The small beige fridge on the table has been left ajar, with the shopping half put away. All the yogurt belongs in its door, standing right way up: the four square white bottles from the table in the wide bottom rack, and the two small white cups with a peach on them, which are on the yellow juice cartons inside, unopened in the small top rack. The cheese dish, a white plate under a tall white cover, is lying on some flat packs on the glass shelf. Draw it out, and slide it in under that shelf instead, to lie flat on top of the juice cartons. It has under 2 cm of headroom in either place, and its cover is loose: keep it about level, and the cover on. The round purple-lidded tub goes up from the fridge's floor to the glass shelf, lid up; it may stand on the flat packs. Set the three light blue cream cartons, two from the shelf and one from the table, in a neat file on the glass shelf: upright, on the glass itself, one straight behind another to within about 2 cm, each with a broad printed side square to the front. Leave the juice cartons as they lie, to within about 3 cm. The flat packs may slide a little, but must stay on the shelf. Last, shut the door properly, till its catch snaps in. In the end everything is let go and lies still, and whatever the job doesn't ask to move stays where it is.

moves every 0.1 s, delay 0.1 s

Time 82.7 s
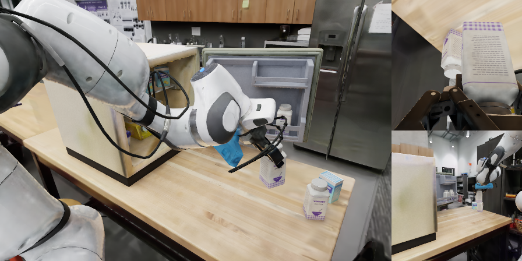C526 R555602404557580519468500595056e435514323

R494491552503482500490
R497492543503485501490
R497491545503485500490
R498490547503484500490
R496489553503483500490
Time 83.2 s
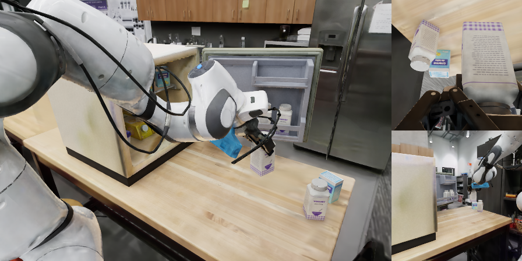C526 R550601417553579529452500588056e439513323

R498490545503486500490
R498490546503485500490
R498489548503484500490
R496488553503482499490
R499489545502486499490
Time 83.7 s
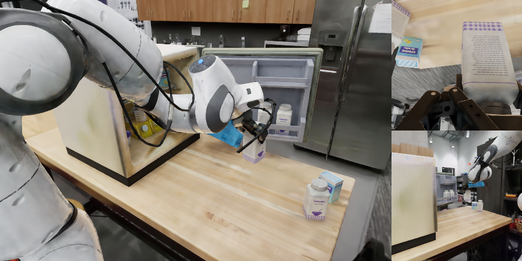C526 R546598433547578540436499577056e445513325

R499489547502486499490
R499489549503485499490
R497487554503483500490
R499489545503486500490
R499489547502485499490
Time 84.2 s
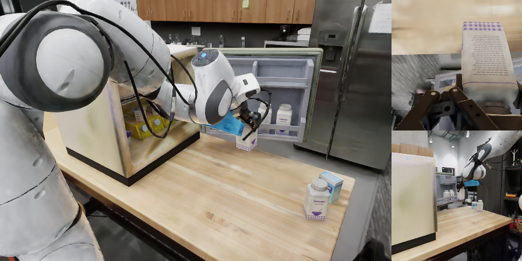C526 R542595447540577549424499565056e451514328

R499489549502484499490
R497487554502483499490
R499489545502486500490
R498490547501486500490
R497490546501485500490
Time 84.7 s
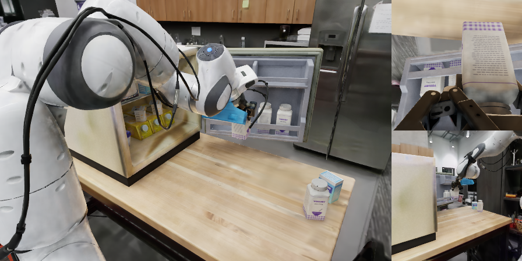C526 R539591461533576556414500551056e457515333

R495489547501485500490
R495489545501486501490
R498491536501490501490
R499493532502491501490
R500494528502492501490
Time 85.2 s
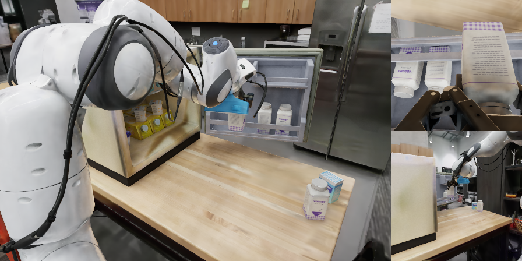C526 R536589473526575560408501538056e461517338

R499494526501492501490
R499494524501493501490
R500493522501494501490
R500494521501494501490
R499494521501494501490
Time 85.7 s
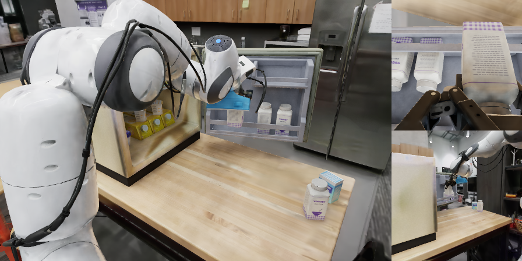C526 R535588478522575562405501533056e464519341

R499495521502494501490
R500495518502495502490
R500496515501496502490
R501496512501497502490
R502496510501497501490
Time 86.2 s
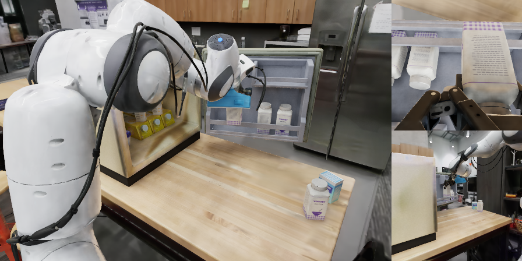C526 R535587481520575563404501529056e466519342

R501497510501497501490
R501497509501497501490
R501497509
R501498507
R500499504
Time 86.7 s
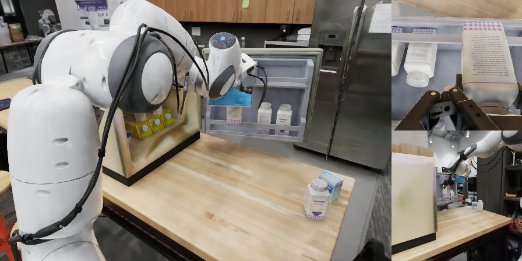C526 R535586483518575564404500527056e467520343

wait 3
R500500498
R500500498
R504501510
R508501522501501500490
R512502536
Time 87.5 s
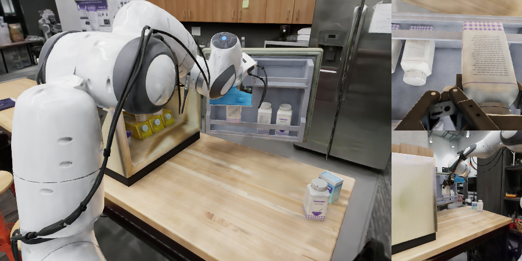C526 R535586485517574564403500526056e468521345

R517504545502501499490
R517505541
R518507544
R520508546502502499490
R517506539502502499490
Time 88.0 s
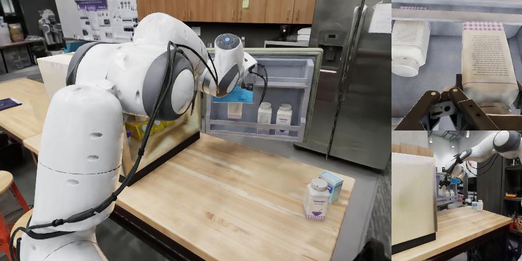C526 R538587498517573566403500525056e474527353

R514518531502503499490
R512530523501503500490
R511539515501503499490
R511539511502503498490
R510531508503503498490
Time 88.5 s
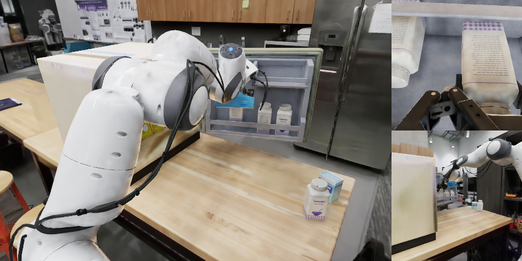C526 R541597506516573566403499525056e480535361

R514521504502502498490
R517511501
R520504499500501498490
R521500499
R519501499
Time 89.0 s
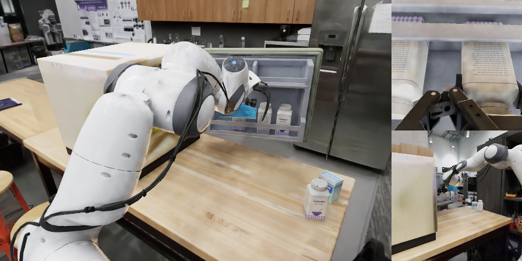C526 R545605506517573566404498527056e483539363

R516502499
R513504500498500499490
R511505500497500499490e503507506
R510506501496500500490
R509504501496500499490
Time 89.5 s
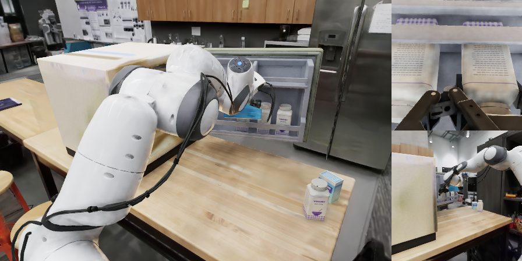C526 R549607506517574565404498527056e484540364

R506502503
R504501503
R504500503
R504500502
R504500502
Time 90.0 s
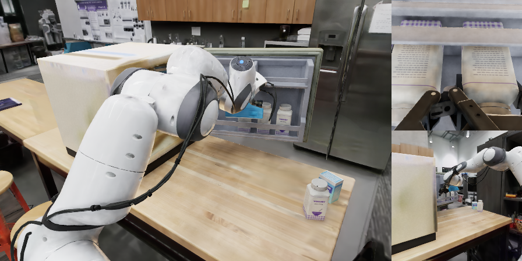C526 R550607506517576563404499527056e484541365

R503500501
R502501501
hold
hold
hold
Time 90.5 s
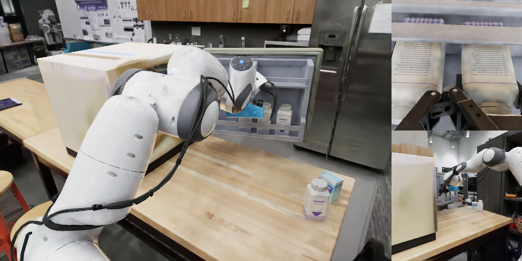C526 R551608506517576563403500526056e485542365

hold
hold
R500500499500501501514
R500500500500501501511
R500500500500500500511
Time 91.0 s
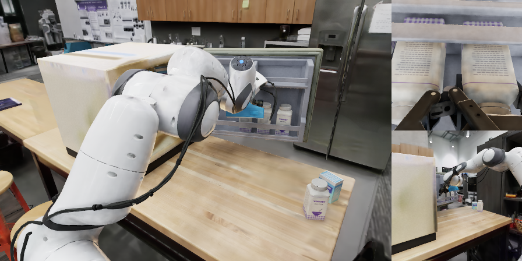C526 R551607506518576563404500527058e485542366

R499501500500500500505
R499503499
R499503499
R499503498
R499503498
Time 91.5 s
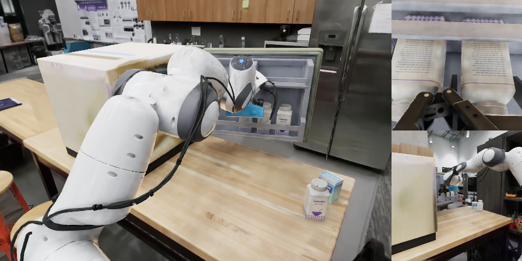C526 R551607506518575563404500527066e485542366

R499502498
R499502499
hold
R496489490
R494477481
R490462470
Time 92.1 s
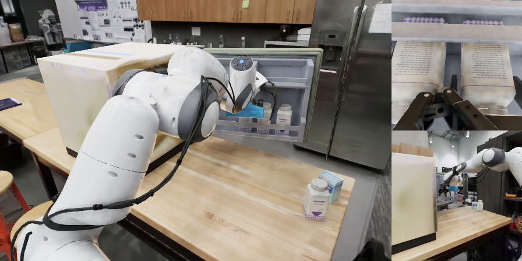C526 R551607506518576563404500527066e485542366

R487451459
R488455449
R490463443499499502500
R492475443498498502500
R498490443498496502500
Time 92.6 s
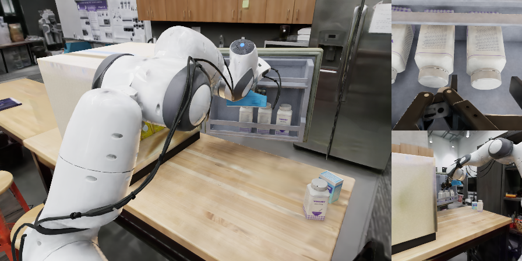C526 R551592496520575563404501529066e480532356

R502501443498496501500
R506507444498495501500
R503507455498496500500
R503506456498496500500
R502504456499496500500
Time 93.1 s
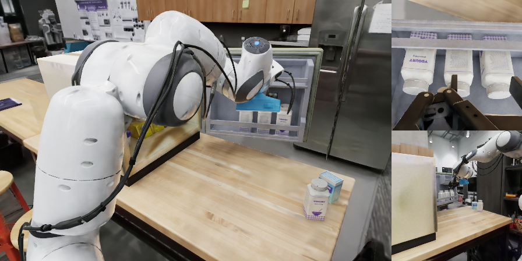C526 R557592479517577562404500527066e478525346

R504504451499496501500
R502502458499496500500
R504502457499496500500
R504503456499496500500
R505504452499496500500
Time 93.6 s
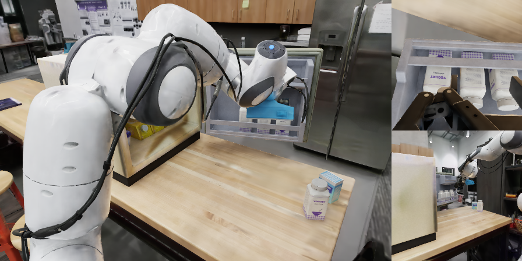C526 R562594465516578561403500525066e476522341

R503503460500496500500
R503503459500496500500
R504503458500496500500
R506504453500496500500
R504502461500497499500
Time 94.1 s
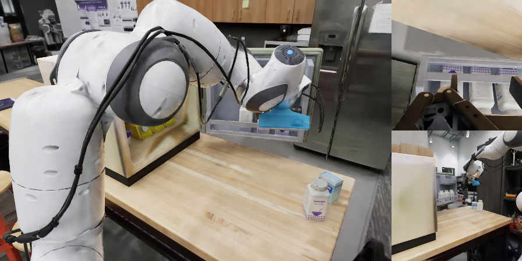C526 R567596451513579560403499523066e474520336

R505502459500497499500
R505502458500497499500
R507503453500497500500
R505502460500497500500
R505502459500497499500
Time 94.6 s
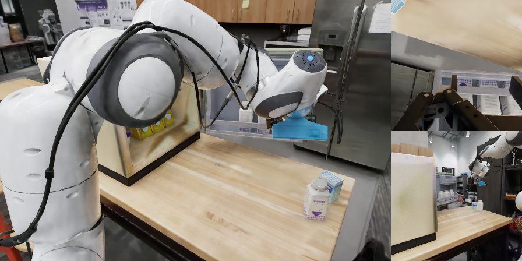C526 R573598437512580559402499521066e472519333

R505502458500497499500
R507503454500497499500
R504502462501497499500
R505502461501497499500
R506502460501497499500
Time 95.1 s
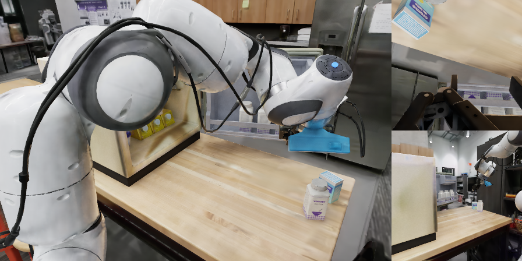C526 R578601423511581557402500519066e472518330

R507503456501497500500
R505501463501497499500
R506502463502497499500
R506502462502497499500
R507503458502497499500
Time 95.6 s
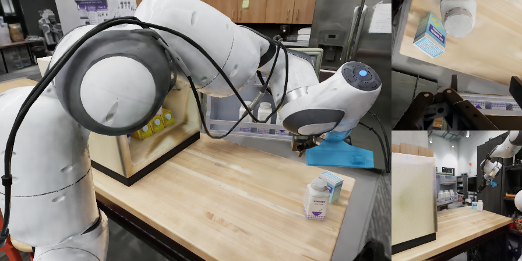C526 R583603409509582556402499518066e472517327

R505502465502497499500
R505511470502497499500
R504518477502497499500
R505524481502497499500
R506525484502498499500
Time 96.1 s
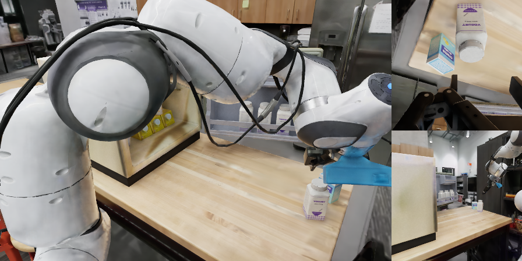C526 R587607396508583555401499516066e473518325

R505518490503498499500
R505515497503499498500
R504513502503499498500
R503513504503499497500
R504512504503500497500
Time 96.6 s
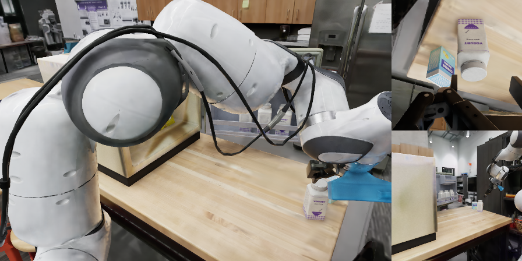C526 R587614393506584555401498514066e477519325

R504512505503500497500
R504511506503500497500
R503511507503500497500
R503510507503500496500
R503508506503500496500
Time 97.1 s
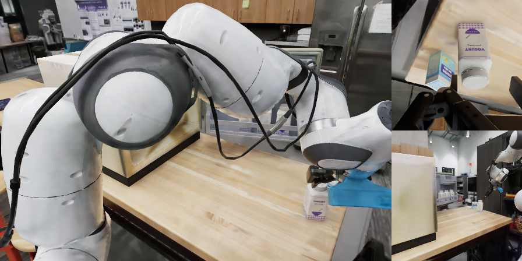C526 R588618393505583555401497514066e479520325

R503505505502500496500
R502503504502500497500
R502501504502500497500
R502501503502500497500
R502501503502500497500
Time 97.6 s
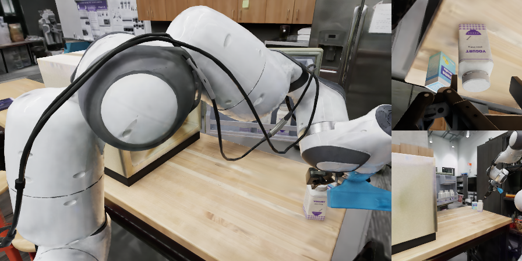C526 R588619394505583555401497514066e480520326

R501501503502500497500
R501501502
hold
hold
hold
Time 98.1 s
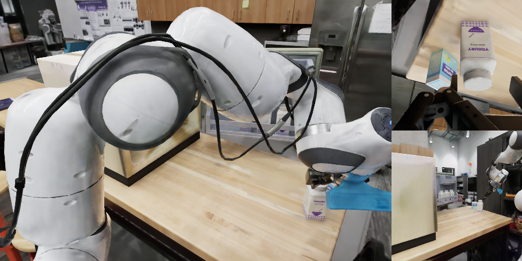C526 R589620395508582556401500514066e480520326

hold
hold
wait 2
R500508505500500500521
R500516512500500500521
R501525518500499500520
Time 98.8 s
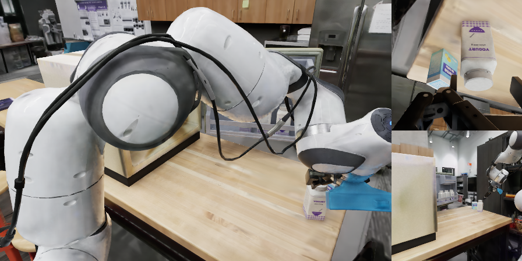C526 R589620395508582557401500514072e480520326

R502531521500499500510
R503526517
R504524517
R505519516
R506516517
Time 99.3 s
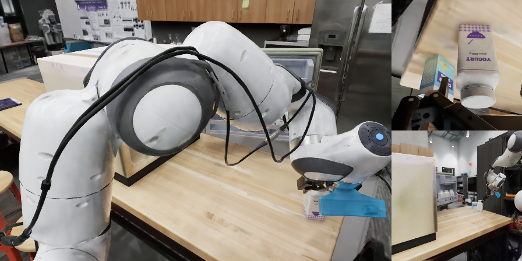C526 R588629400508582556401500513087e485523327

R506512515
R507510515
R508509514
R508508513
R508509513
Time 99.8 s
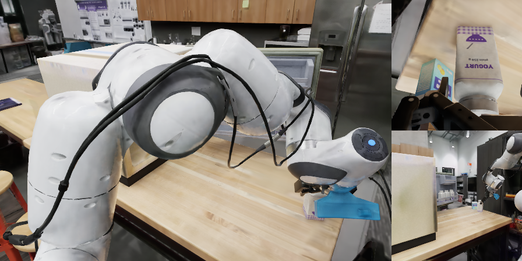C526 R588634403508582556401500513087e487524329

R508509513
R508509514
R507506513
R507504511
R507502509
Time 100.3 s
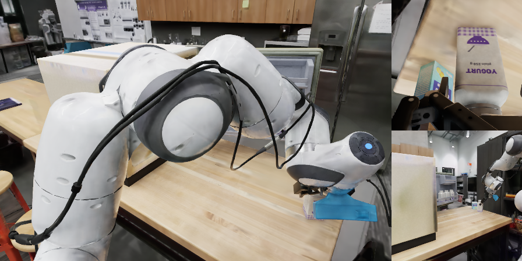C526 R588637405507582556401500513087e489526329

R507501508
R506500508
R506500508
R505501506
R504501504
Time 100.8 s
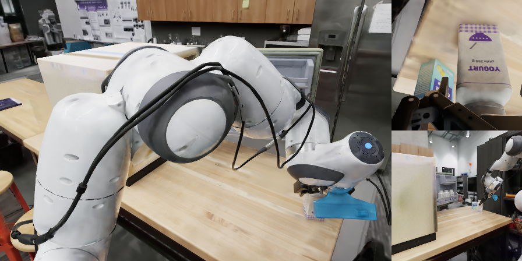C526 R589637406508582557401500513087e490526330

R503501501
R502501499
hold
hold
hold
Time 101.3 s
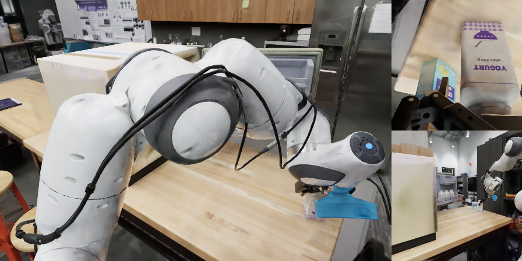C526 R590637407508582557401500513087e491527331

R498499500
R498499500
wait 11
R499499499500500501460
R499499499500500501460
R499499499500500501460
R499499499500500501460
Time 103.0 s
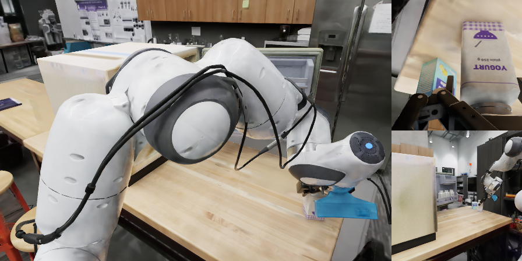C526 R590637407508582557401500513075e491527331

R498500499500500501460
R498500499500500501460
R499500499500500501460
R499500500500500501460
hold
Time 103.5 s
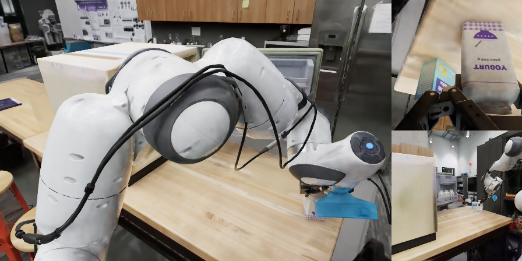C526 R590637407507582557401500513057e491527331

hold
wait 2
R500486500
R500473500
R501450499
R502431499
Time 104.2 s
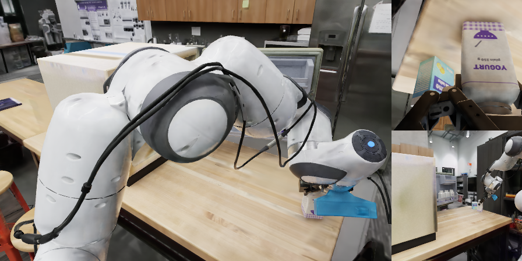C526 R589634407506582557401498513057e489526330

R499420503
R495418508
R487435517499501498490
R481453524
R477469530500501498490
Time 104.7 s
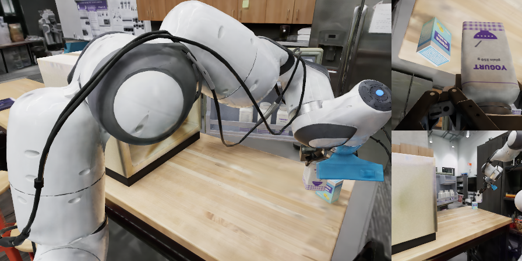C526 R587610409506581558401498514057e479520328

R483484523
R481492524
R479495526499502498490
R476495531500503497490
R482495526500503496490
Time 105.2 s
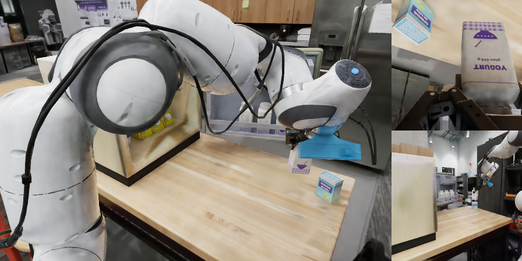C526 R579602420505580559401496513057e473518329

R480494527500503495490
R479492528501503496490
R477492532501504496490
R483493526501503496490
R482492528501503496490
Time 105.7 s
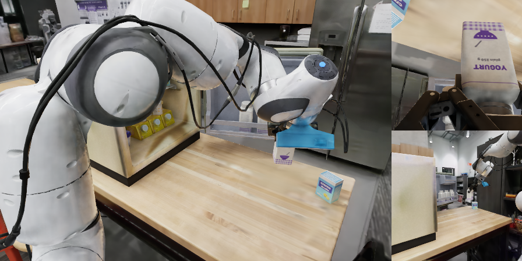C526 R568600432506580560401496515057e469517331

R481491529501504496490
R478490533502504495490
R483492526501503495490
R482492527501503495490
R482491529501504496490
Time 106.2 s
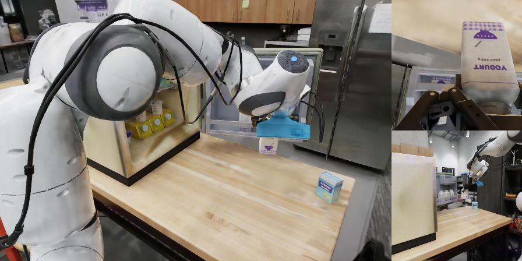C526 R559598444507579561401496517057e466517333

R479490533501504495490
R484491527501503495490
R483490529501503495490
R483490530501504495490
R480488534501504495490
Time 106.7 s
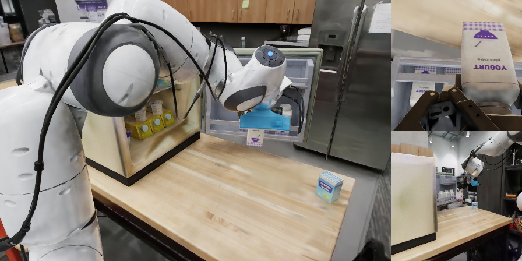C526 R551596453509578562402496519057e464517334

R485490529501503495490
R484489531502503496490
R484488534503503496490
R482486539503503496490
R487488535503502496490
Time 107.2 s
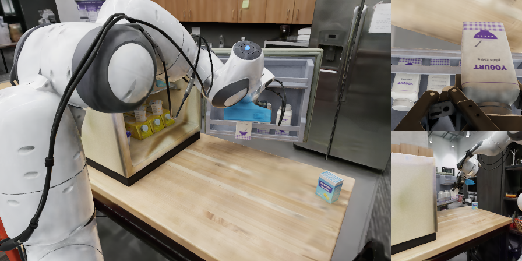C526 R541593463512578561403497522057e462517336

R486487539504502496490
R488487540504502496490
R489487542504503496490
R489488541504502497490
R494490534504501497490
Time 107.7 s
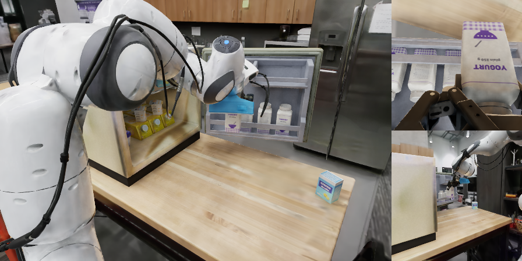C526 R532590473515578561403499525057e462517338

R498490530504501497490
R501490527504501497490
R501490526504501497490
R500491525504500497490
R500491524504500497490
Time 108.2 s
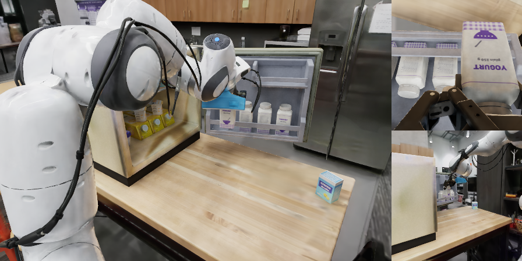C526 R528589478516577561404498527057e463518340

R501491524504500497490
R501491523504500497490
R501491523504500497490
R503492521504500497490
R504493519504500497490
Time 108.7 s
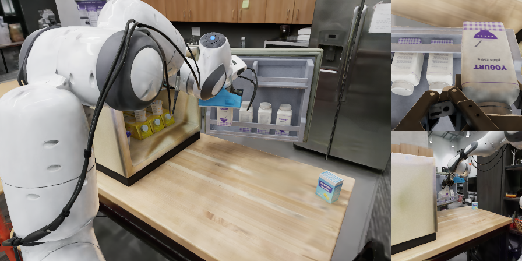C526 R526588481516577561404498527057e463518341

R506493517504500497490
R506493516504499497490
R506493515504499497490
R506493515504499497490
R505495513503499497490
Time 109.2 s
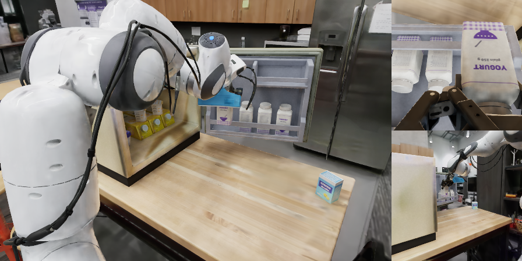C526 R526587483517576563404498528057e464519342

R503497509
R502499505
R501499502
hold
R499499498
